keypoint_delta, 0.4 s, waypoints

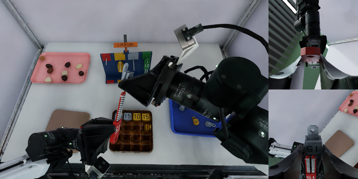R -11 294 189, -85 2 53, 40 68 61, 31. L -49 381 105, 92 -35 -15, 37 69 62, 25. Camera 737, 0 87 49, 100 0 0

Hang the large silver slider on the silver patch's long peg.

R505484508501509500491494488 L500499499491484483510519514
